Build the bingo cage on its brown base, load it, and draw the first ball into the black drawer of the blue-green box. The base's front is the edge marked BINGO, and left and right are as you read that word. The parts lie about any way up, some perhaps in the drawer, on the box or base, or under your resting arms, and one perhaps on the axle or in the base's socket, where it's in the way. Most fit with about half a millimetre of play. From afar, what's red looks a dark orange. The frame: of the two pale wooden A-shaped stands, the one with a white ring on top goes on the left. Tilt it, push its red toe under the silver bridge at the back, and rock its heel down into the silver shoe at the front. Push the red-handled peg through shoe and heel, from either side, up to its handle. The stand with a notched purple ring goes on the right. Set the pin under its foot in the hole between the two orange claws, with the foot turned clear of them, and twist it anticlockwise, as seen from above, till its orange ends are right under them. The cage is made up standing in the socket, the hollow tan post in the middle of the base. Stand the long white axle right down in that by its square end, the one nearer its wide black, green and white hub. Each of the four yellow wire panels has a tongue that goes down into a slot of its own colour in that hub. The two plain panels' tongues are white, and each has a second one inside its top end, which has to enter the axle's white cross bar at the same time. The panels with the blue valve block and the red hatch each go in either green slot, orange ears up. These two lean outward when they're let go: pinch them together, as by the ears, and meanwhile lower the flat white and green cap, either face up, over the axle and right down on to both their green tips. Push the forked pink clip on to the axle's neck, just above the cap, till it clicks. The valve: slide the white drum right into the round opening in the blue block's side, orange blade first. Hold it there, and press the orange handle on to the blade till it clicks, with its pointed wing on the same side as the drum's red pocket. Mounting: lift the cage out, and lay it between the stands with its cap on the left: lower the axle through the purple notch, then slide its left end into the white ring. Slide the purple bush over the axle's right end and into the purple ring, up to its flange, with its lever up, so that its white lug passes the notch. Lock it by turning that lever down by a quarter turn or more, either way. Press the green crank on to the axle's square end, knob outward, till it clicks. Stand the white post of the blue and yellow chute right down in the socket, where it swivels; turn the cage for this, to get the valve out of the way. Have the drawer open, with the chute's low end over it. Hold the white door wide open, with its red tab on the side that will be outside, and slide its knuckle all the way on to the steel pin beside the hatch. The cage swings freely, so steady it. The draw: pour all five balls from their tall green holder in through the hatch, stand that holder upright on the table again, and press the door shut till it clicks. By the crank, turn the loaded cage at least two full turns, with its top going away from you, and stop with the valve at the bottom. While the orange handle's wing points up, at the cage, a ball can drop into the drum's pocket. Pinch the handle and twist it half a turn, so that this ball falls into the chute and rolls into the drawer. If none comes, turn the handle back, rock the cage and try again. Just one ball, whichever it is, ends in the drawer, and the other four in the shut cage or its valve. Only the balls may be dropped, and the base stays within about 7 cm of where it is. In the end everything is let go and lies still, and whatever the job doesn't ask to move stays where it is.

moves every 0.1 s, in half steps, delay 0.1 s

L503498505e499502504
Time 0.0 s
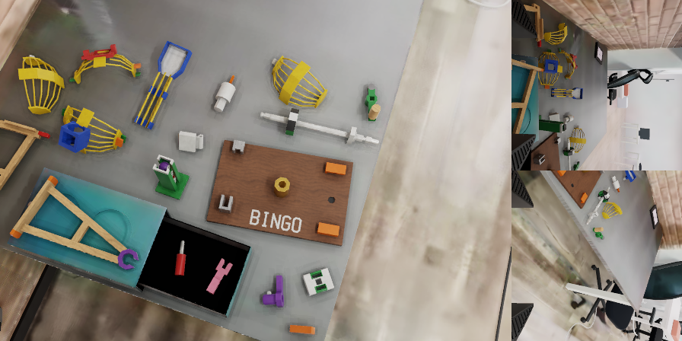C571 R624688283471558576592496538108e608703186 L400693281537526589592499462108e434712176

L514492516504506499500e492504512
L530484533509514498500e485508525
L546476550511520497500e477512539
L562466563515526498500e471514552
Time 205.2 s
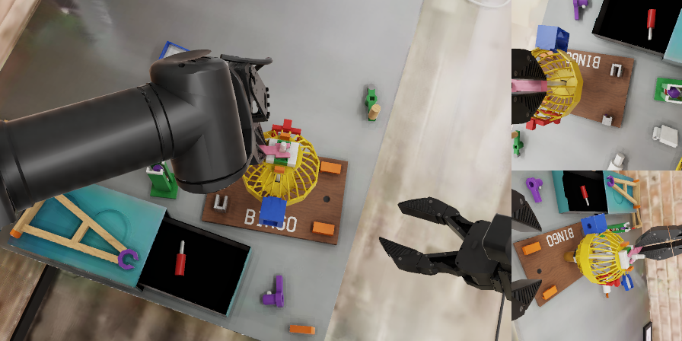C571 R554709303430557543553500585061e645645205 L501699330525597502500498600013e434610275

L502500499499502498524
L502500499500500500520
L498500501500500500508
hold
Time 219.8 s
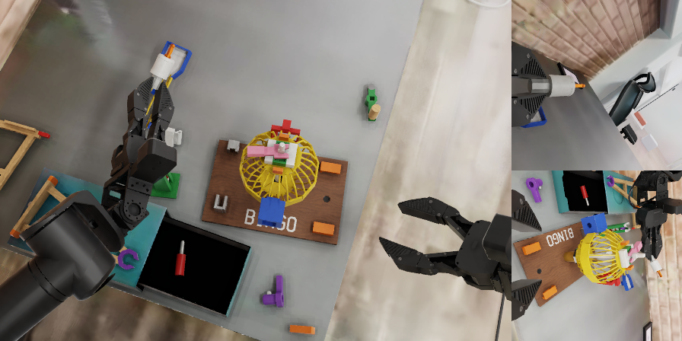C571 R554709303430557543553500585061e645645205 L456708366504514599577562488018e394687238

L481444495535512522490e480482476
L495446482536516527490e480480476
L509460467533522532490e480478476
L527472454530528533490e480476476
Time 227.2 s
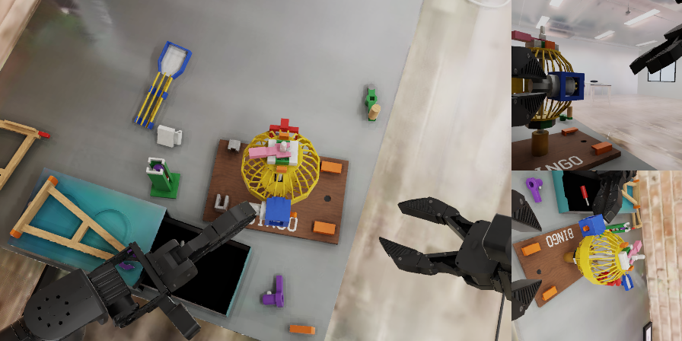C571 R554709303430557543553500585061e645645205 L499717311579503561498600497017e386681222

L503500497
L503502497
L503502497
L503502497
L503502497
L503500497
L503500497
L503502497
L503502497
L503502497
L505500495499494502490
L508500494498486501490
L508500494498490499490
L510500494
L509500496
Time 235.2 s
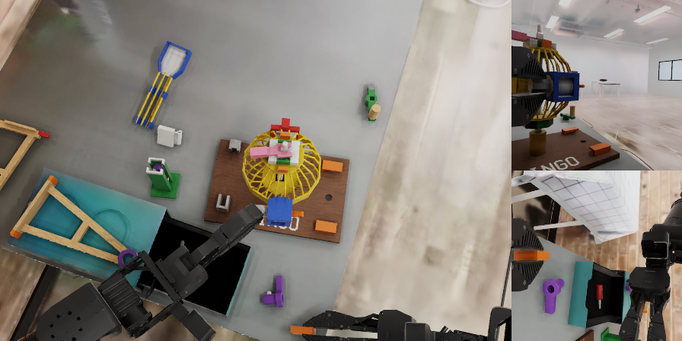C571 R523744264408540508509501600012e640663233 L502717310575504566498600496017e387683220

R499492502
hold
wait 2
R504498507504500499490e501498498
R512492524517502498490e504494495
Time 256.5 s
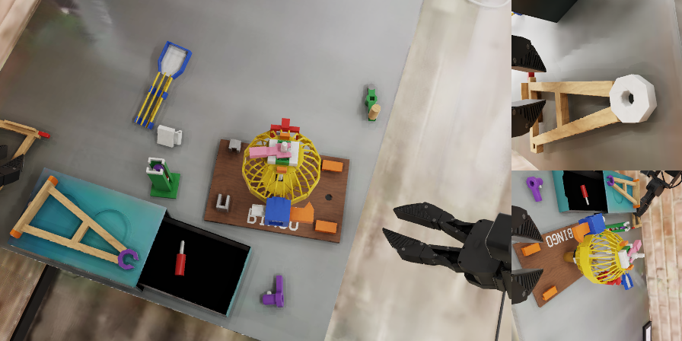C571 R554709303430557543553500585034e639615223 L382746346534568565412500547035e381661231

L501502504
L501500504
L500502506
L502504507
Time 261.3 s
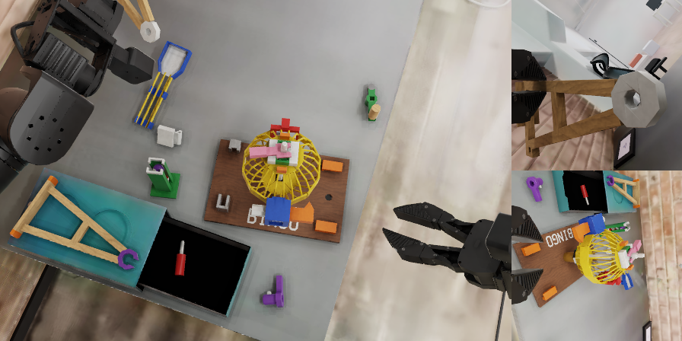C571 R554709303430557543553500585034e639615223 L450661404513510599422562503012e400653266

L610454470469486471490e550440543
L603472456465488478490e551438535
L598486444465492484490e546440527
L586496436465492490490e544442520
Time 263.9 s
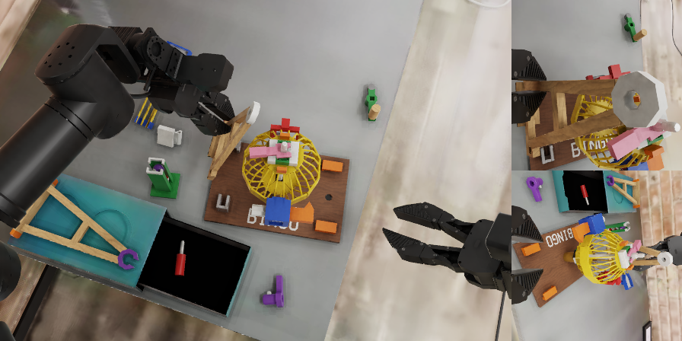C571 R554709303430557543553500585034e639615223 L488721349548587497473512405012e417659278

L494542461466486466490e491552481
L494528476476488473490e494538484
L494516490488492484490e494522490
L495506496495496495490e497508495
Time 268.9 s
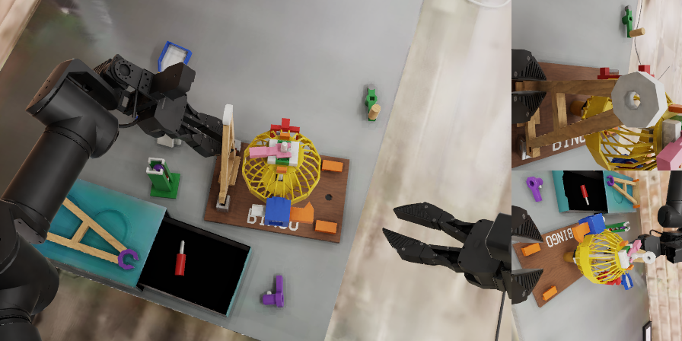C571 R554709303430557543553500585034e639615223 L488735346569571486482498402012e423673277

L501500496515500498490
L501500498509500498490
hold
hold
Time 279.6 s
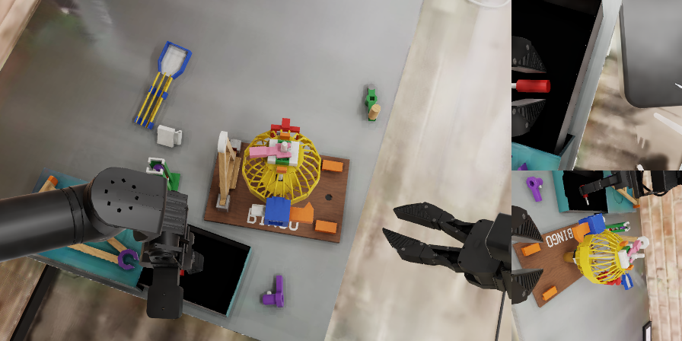C571 R554709303430557543553500585034e639615223 L465750292500600499400500506034e403643269

hold
hold
hold
L498502499500500500466
L498502499500500500466
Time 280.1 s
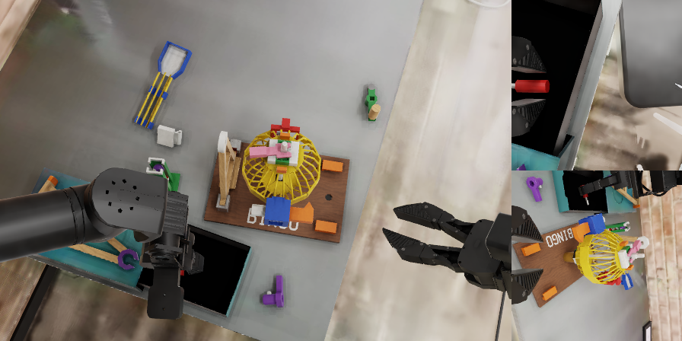C571 R554709303430557543553500585034e639615223 L465750292500600499400500506029e403643269

L501500498500500500475
L500500500500500500486
L500500500500500500485
L500500500500500500485
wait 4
L500474500e495488495
L500426500e486468484
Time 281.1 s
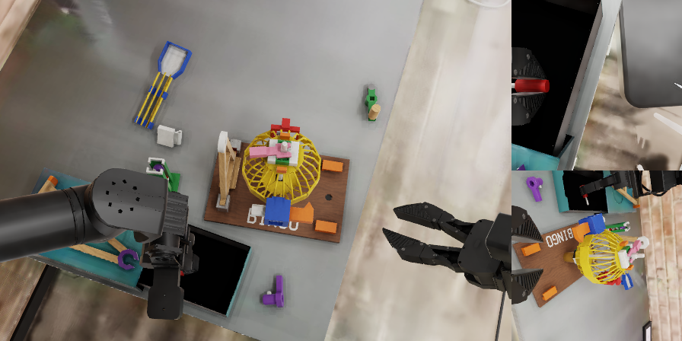C571 R554709303430557543553500585034e639615223 L465750291500600499400500506015e403643268

L501412504e483462479
L502450509e491478489
L501486504
hold
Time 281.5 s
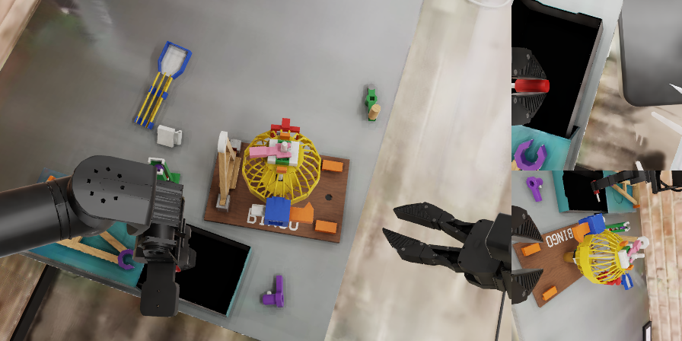C571 R554709303430557543553500585034e639615223 L465738292500600499400500506015e401638266

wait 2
L502498501e500498500
L506498508504506499490e502496501
L512498518512512495490e502494501
L520498524515518492490e504490501
L526496528517524492490e507488504
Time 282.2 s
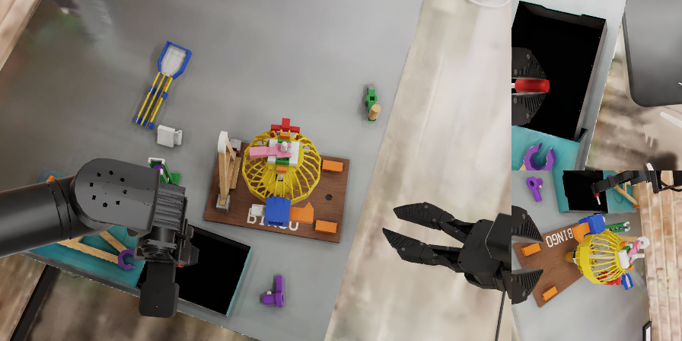C571 R554709303430557543553500585034e639615223 L467738295503600504401502512015e401637266

L531494531519530491490e509486505
L537490533522536489490e509484505
L537488531522540489490e509480505
L538488527521544491490e511478505
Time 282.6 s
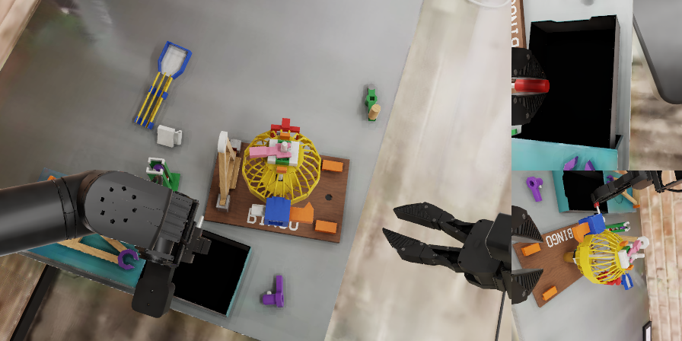C571 R554709303430557543553500585034e639615223 L474737302513598517407506536015e403634267

L535486522521548493490e513478506
L533486515519552497490e514476504
L526486511516552500490e514476504
L521486508514554502490e514474504
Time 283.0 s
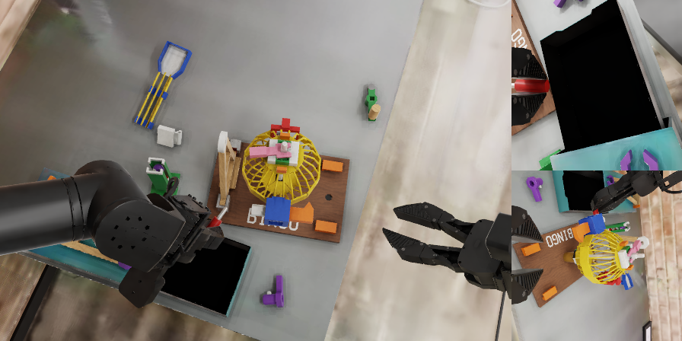C571 R554709303430557543553500585034e639615223 L481734306525594525426502567015e406630268

L510488509515554506490e514472502
L500488506513552512490e516474502
L490490506510550517490e516474502
L485488510509546519490e516474502
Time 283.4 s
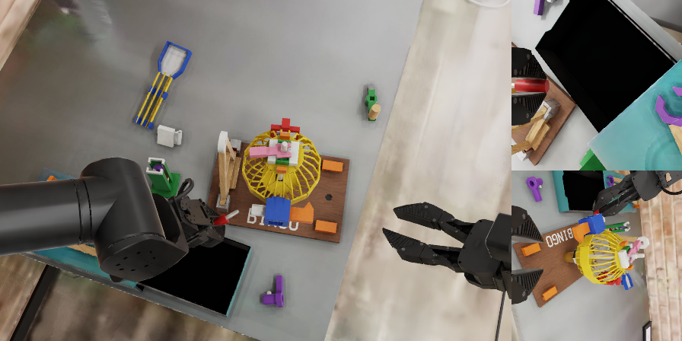C571 R554709303430557543553500585034e639615223 L482732308529593523459490590015e409624269

L479484515509542521490e515474500
L472482517509538521490e513476497
L469482521508534523490e511476497
L467480522508528525490e513478497
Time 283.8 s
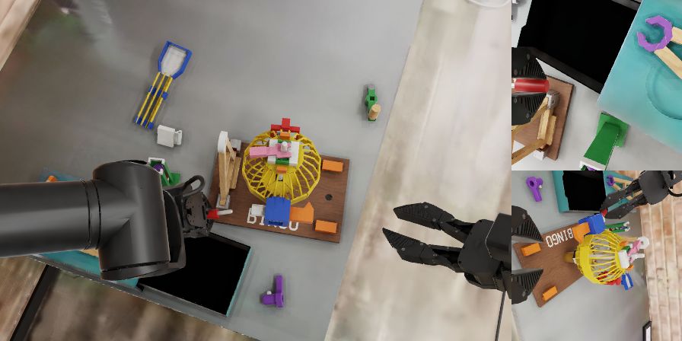C571 R554709303430557543553500585034e639615223 L478729312521595521490480598015e412619269

L469478523506524522490e511480497
L473476522507520519490e507482496
L476478520506516516490e507486496
L481484516505512514490e507488498
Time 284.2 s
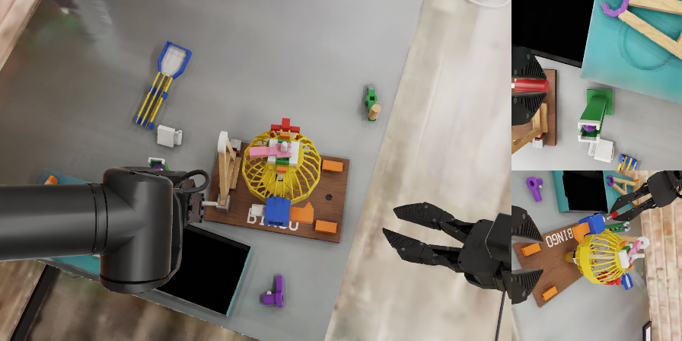C571 R554709303430557543553500585034e639615223 L471725317510597524510475596015e414616268

L486486513503508511490e506492500
L492492506502504507490e504496499
L499496504e501498498
hold
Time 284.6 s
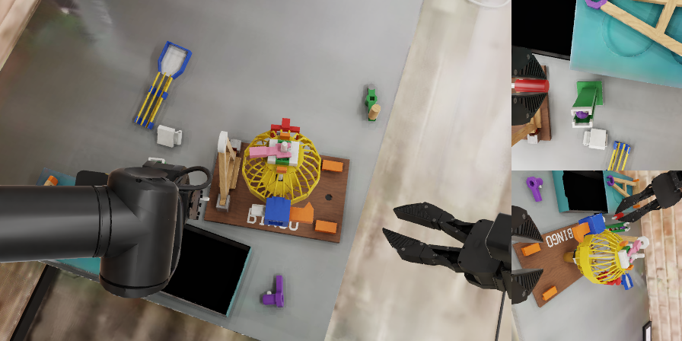C571 R554709303430557543553500585034e639615223 L468723319504597525516474595015e415615269

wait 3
L503526511e507516512
L506592531e522554541
L503650536e536590560
L494638515495498503490e529582547
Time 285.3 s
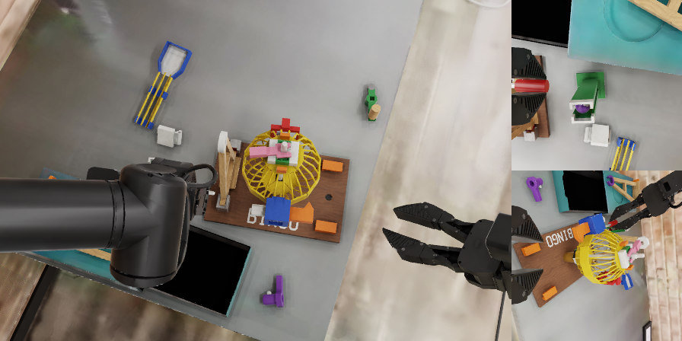C571 R554709303430557543553500585034e639615223 L470733324505596528517472594016e418620273

L492570498e513542520
L500518500
hold
hold
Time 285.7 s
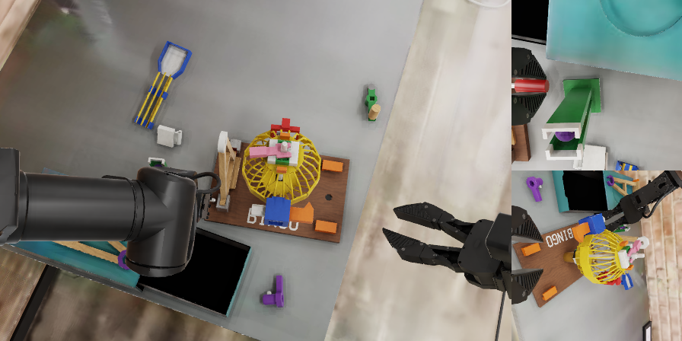C571 R554709303430557543553500585034e639615223 L469746325503597526516474595016e421629278

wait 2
L502502499499500498490
L505502497
L505502497
L505502497
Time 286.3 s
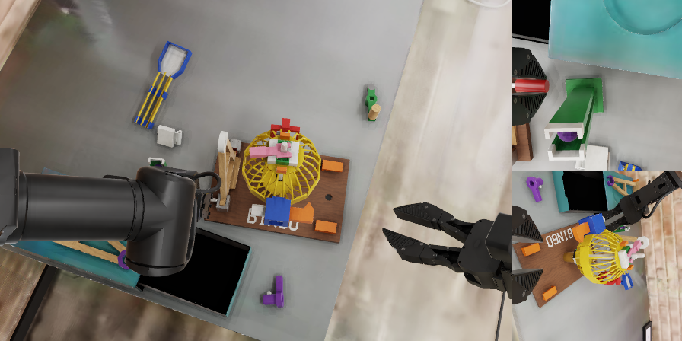C571 R554709303430557543553500585034e639615223 L470747325504597525516475595016e421629278

L504500499
L506500500
L506500500
L506500500
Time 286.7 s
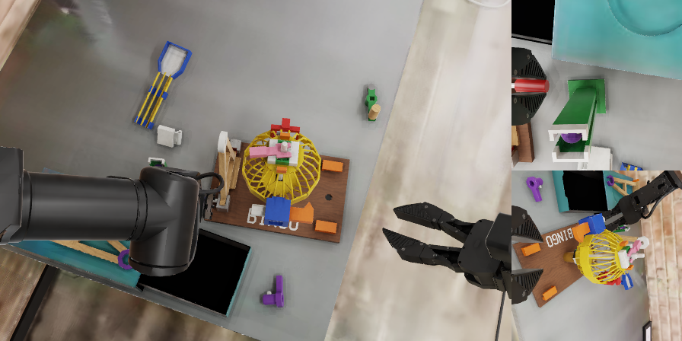C571 R554709303430557543553500585034e639615223 L471747325504597525516475595016e422630279

L505500497
L504500499
L504500499
L504500499
L504500499
L505500497
L504500499
L504500499
L504500499
L504500499
L504500499
L504500499
L504500499
L502500499
L502498501
L502498499
L505498497
L502500499
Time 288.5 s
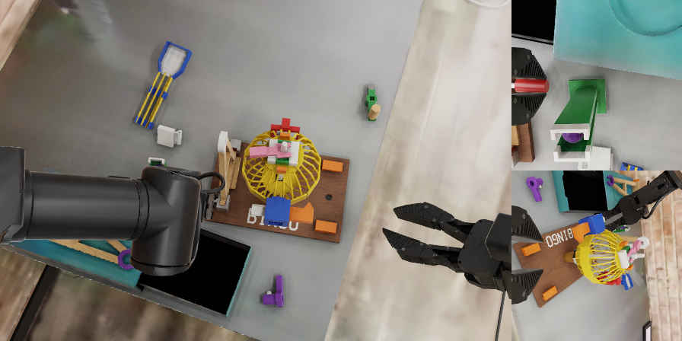C571 R554709303430557543553500585034e639615223 L471747325504597525516475595016e422630279

L496500499
L498502499
hold
L498502501
L495502503
L496500501
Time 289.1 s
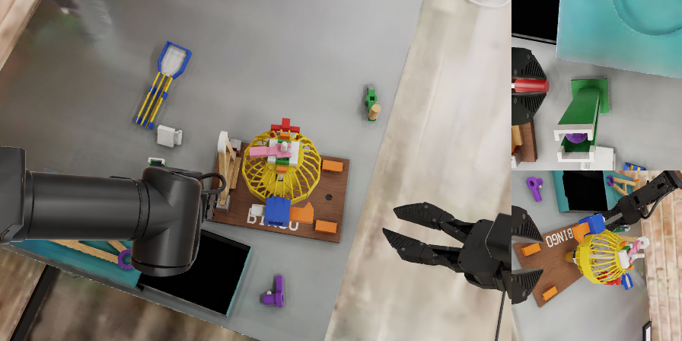C571 R554709303430557543553500585034e639615223 L472747325505597525516475595016e422630279

L499500502
L498500501
L496498501
L498500499
L501500498
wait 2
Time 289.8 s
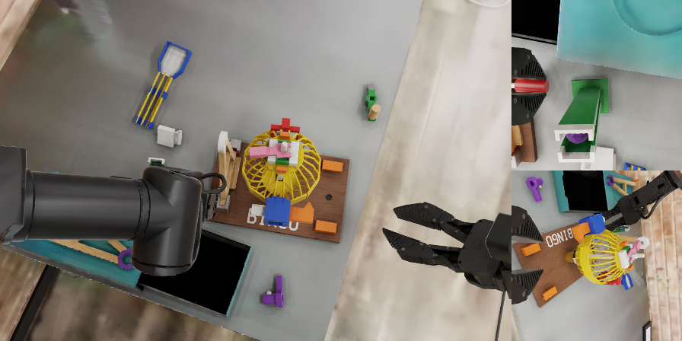C571 R554709303430557543553500585034e639615223 L472747324505597525516475595015e422630279

hold
hold
L502500499
L508500500
L511500499
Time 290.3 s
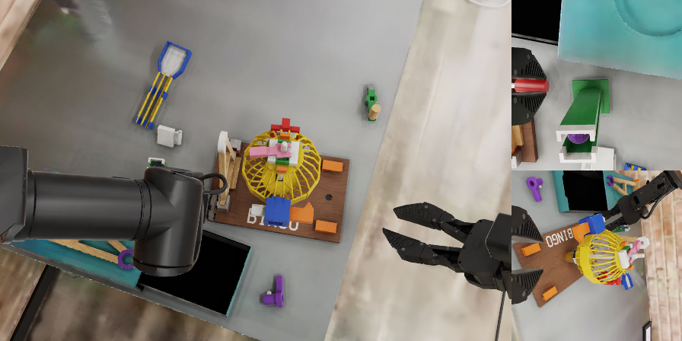C571 R554709303430557543553500585034e639615223 L473747324504597525516475595015e423630279

L506500500
L506500500
L506500500
L506500500
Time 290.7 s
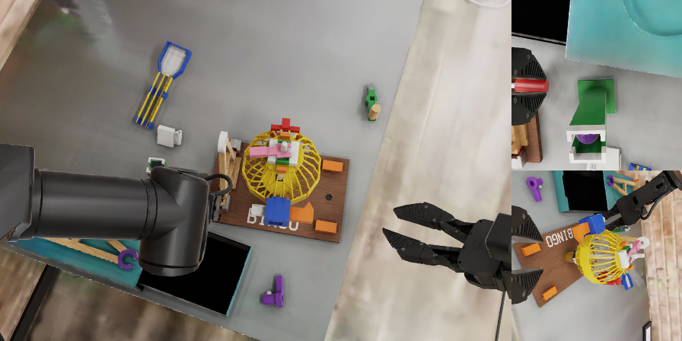C571 R554709303430557543553500585034e639615223 L474747324504597525516475595015e424630280

L506500500
L506500500
L506500500
L506500500
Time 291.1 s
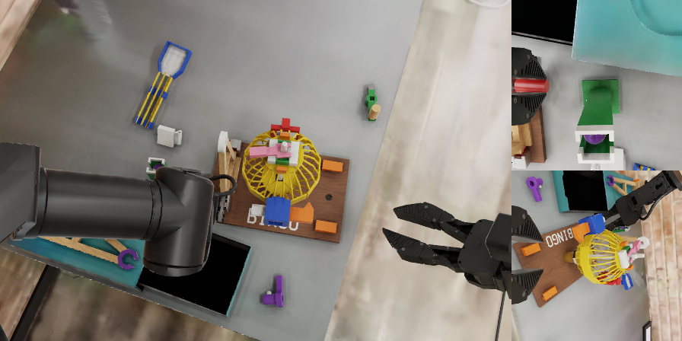C571 R554709303430557543553500585034e639615223 L476747324505597525516475595016e425630280

L506500500
L506500500
L508500500
L511500499500498500490
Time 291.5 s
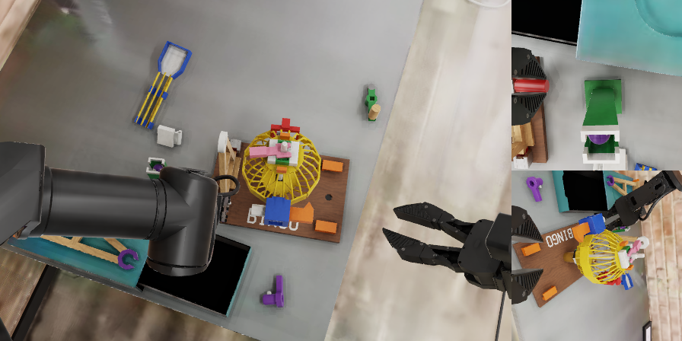C571 R554709303430557543553500585034e639615223 L477747324504597525516475595016e426631281

L508500500
L508500500
L508502500
L508502500
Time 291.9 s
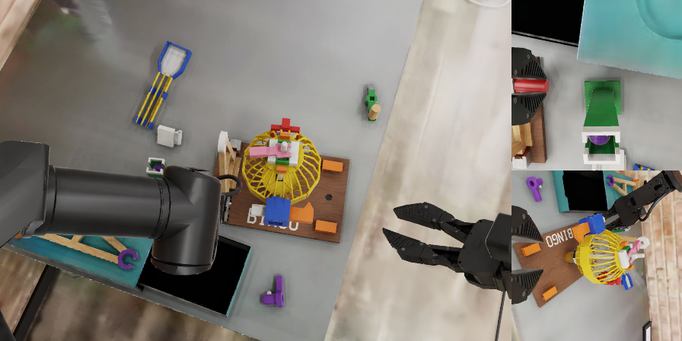C571 R554709303430557543553500585034e639615223 L477747323503597525515475596015e427631281

L508500500
L508500500
L508502500
L508502500
L508500500
L508500500
L508502500
L508502500
L508500500
L506500500
L504500499
L504500501501502498515
L504500501500502500515
L504500499500502500513
L498500499500500500506
hold
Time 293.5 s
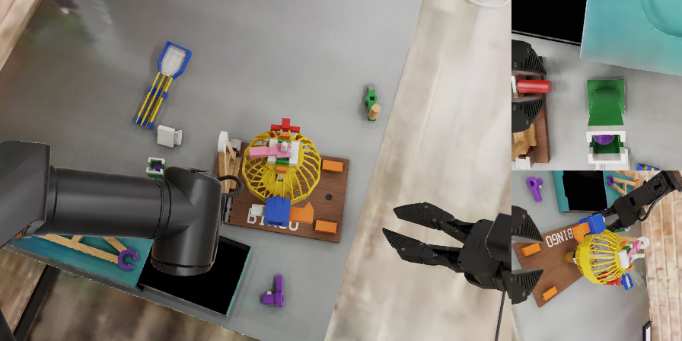C571 R554709303430557543553500585034e639615223 L478747323504597525516475595028e427631281

hold
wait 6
L501482498e497488495
L501434490e486458482
L501382480e475426464
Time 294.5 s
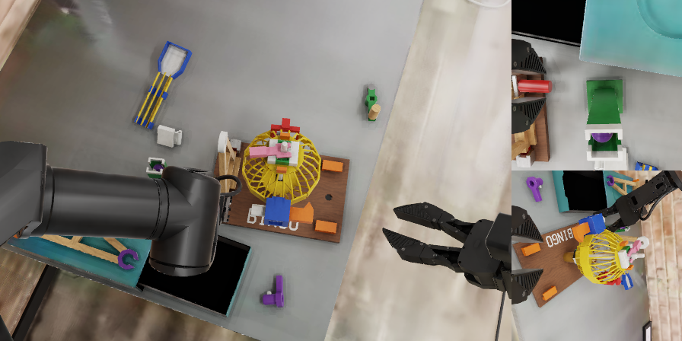C571 R554709303430557543553500585034e639615223 L477744323503597525516475596029e426628280

L504356472e470412450
L498368468e471420448
L496410476e480446461
L499460489e491478481
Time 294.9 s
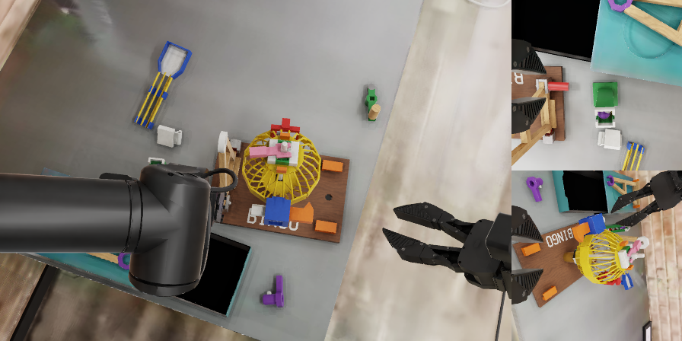C571 R554709303430557543553500585034e639615223 L476719316504597525516475596029e421614272

L501492496
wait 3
Le498500499
L501502498499496496500e496502499
L503506497498492491500e491502495
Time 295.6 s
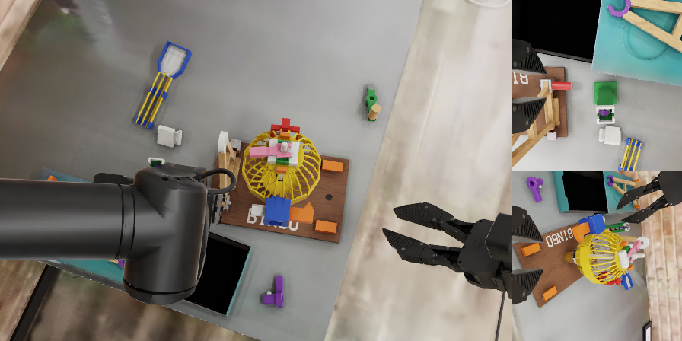C571 R554709303430557543553500585034e639615223 L476716315504597525515475595029e420612270

L503508497497486487500e487504494
L504508499496482484500e483504493
L506508502495476480500e480506490
L507506504496470476500e476508489
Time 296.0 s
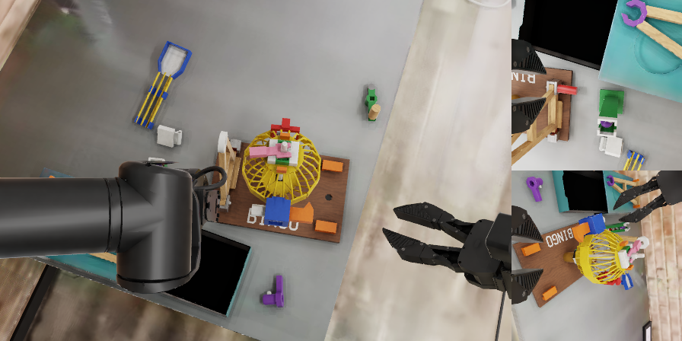C571 R554709303430557543553500585034e639615223 L478718314512597523502476597029e417613269

L506504510497466474500e473508486
L505500518497462472500e471510484
L499496525500454471500e469510483
L493492533500448471500e468512481
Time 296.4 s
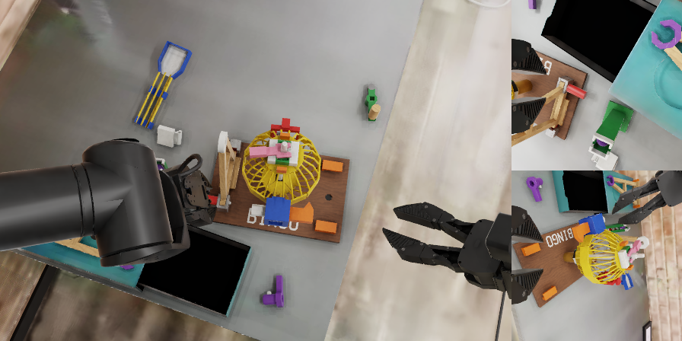C571 R554709303430557543553500585034e639615223 L480719316524593526472481594029e411615266

L485490541499442473500e468514481
L472486550499438473500e468516481
L459486553499434475500e467516476
L442488554498428477500e467516476
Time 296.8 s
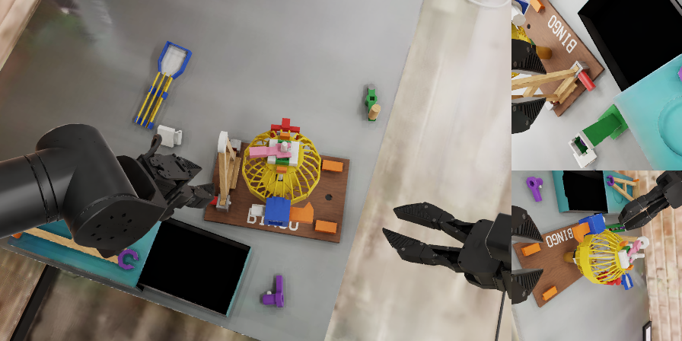C571 R554709303430557543553500585034e639615223 L477716324530588537432492573029e404618262

L426492552495426480500e467518476
L409500544492424483500e469520477
L400504533489424487500e471520476
L393510518484424489500e473520476
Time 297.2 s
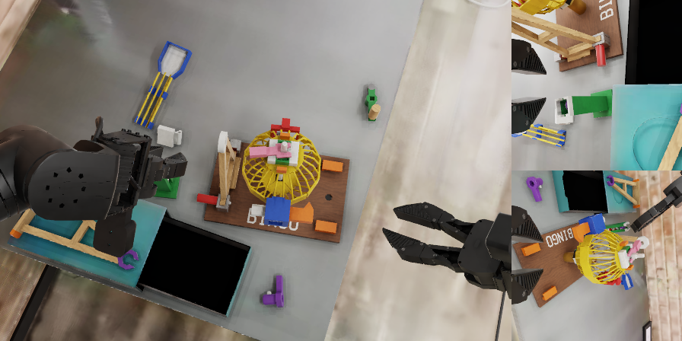C571 R554709303430557543553500585034e639615223 L464715333521586546406505533029e398621257

L391516505482426491500e475520477
L393520489479428492500e475520477
L399524474475432493500e477520477
L411524463473438493500e481520478
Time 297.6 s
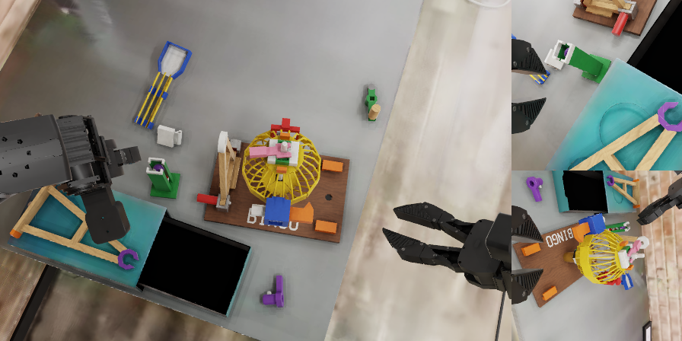C571 R554709303430557543553500585034e639615223 L440718332501593538405512471029e392626252

L420524457474444495500e483518479
L434522453474452495500e484516481
L449518453475458493500e486514484
L458514457479464494500e490512485
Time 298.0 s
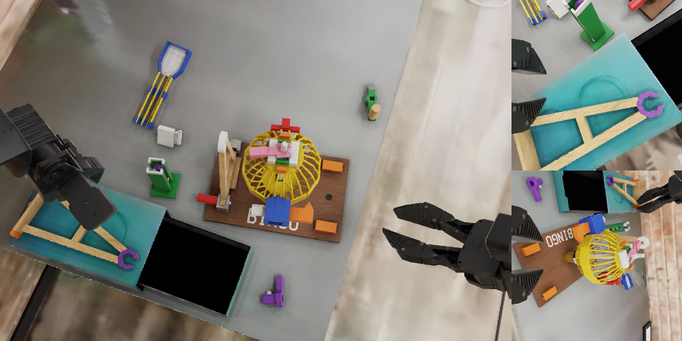C571 R554709303430557543553500585034e639615223 L425723323494598517424507435029e389629248

L468512464482472497500e491510487
L479508471486480498500e494508492
L488506484492488498500e497504495
L493502494e499500498
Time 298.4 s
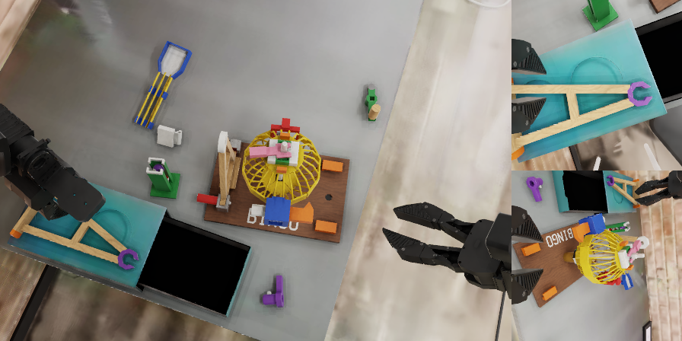C571 R554709303430557543553500585034e639615223 L420725316495600504437500422029e387631246

hold
hold
hold
hold
